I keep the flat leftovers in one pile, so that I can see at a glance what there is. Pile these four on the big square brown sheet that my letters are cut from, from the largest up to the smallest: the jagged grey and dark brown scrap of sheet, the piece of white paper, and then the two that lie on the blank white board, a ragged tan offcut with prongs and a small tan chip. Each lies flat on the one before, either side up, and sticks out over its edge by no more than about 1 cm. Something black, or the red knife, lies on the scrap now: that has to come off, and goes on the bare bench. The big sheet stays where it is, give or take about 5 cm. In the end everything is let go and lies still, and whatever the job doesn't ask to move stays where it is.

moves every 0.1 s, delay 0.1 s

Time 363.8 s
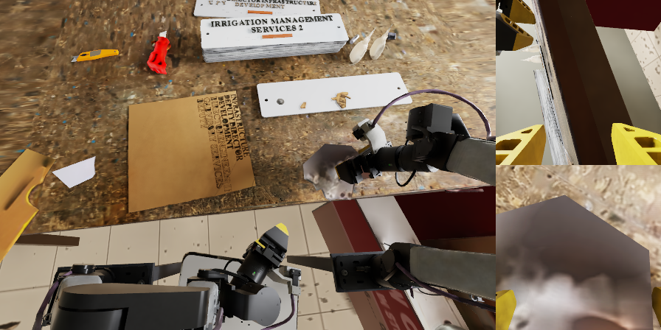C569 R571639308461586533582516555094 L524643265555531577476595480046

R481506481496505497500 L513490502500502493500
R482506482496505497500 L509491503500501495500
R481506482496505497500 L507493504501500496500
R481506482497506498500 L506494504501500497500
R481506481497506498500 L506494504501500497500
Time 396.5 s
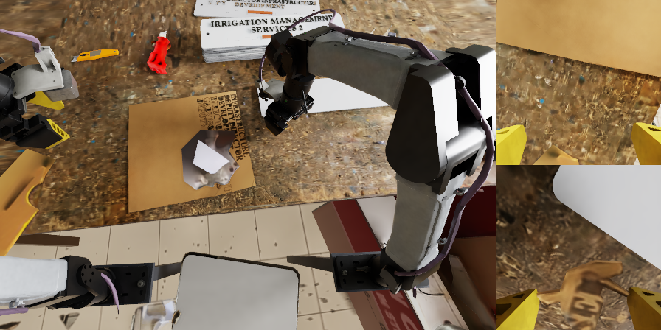C569 R526635333499600501569500572061 L412597308523597509542498409074

R427474471504466506500
R427477471503466506500
R430484469502466505500
R434489466500467504500
R443491468500468503500
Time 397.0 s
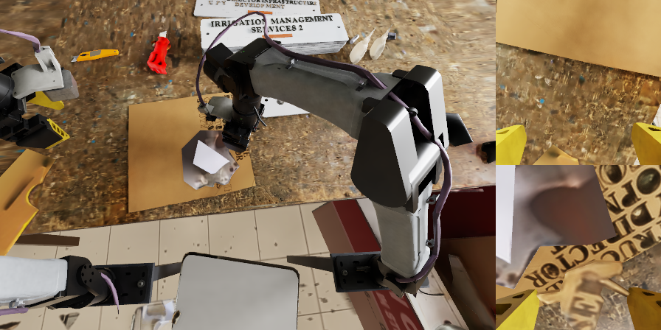C569 R497632320493600503531500595061 L412597308523597509542498409074

R448490472500470504500
R461494479500478503500
R471499484500485503500
R484500490500492502500
R491499495500496502500
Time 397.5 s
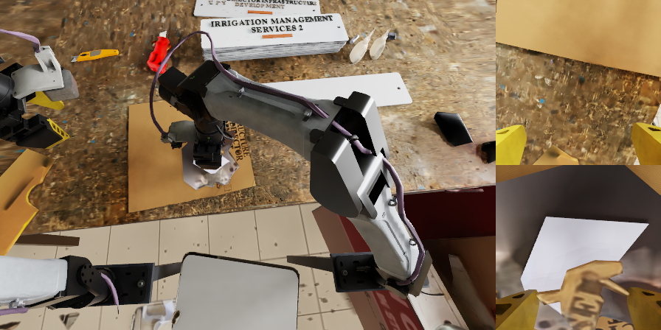C569 R480635311491600500501500600061 L412597308523597509542498409074

R493493499500498503500
R493491501501498504500
R493490500501498504500
R493489500501498504500
R494489500500499504500
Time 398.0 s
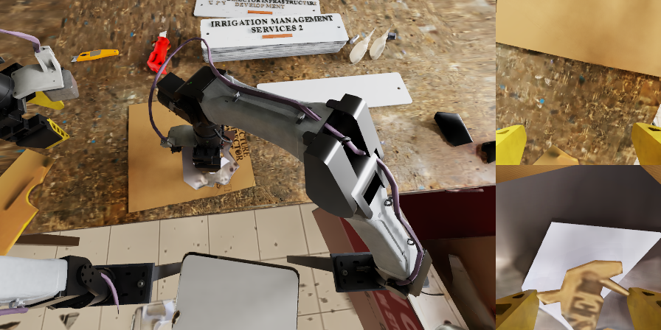C569 R479637310492600499499500600062 L412597308523597509542498409074

R495489499500499503500
R495489500500499503500
R496490500501499503500
R496490501
R498491500
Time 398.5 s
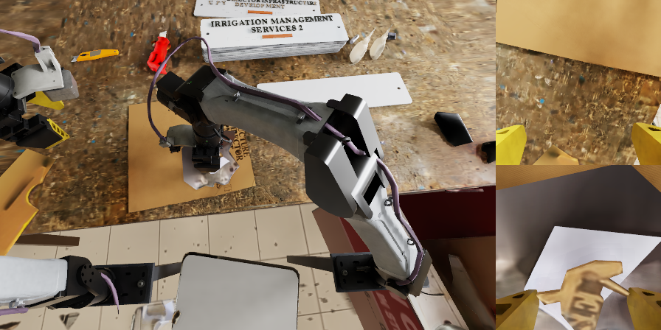C569 R478637310490600499498501600062 L412597308523597509542498409074

R498492501
R498492501
R498492501
R498492501
R498493501
R499495501
R499498500
